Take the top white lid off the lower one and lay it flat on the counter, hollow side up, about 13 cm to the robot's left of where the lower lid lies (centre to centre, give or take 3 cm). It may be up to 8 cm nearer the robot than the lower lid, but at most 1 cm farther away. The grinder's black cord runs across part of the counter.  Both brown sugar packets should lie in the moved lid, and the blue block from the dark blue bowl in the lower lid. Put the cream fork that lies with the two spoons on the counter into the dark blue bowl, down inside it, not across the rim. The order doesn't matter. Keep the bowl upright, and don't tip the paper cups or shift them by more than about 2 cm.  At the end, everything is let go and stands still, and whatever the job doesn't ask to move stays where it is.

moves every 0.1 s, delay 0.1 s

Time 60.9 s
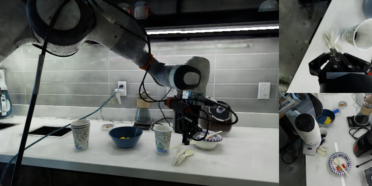C506 R550565395490599506465491593011e451470337

R486436503498500499490
R464454515497501496490
R445468526496501494490
R427485533494502492490
R419496536494502490490
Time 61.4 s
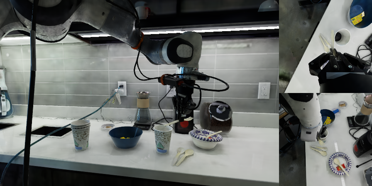C506 R542546402493600507464491593011e444461336

R415506535496502489490
R416512532497502488490
R418520529499502488490
R421526528500502488490
R425530528501501489490
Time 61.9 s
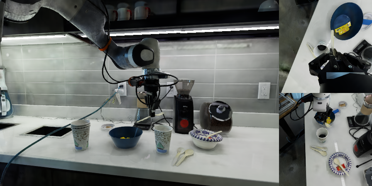C506 R510549422506600504463499593011e426449337

R429532528502501489490
R444527522502501491490
R457521516502502492490
R476511506501502495490
R491503500501502496490
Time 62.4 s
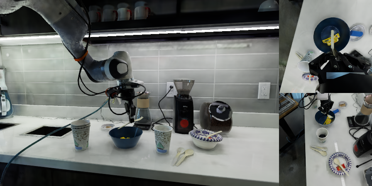C506 R489559432514599506463500593011e418446337

R499499497501501497490
R502497497501501497490
R502498497500501497490
R502499496
R501500497
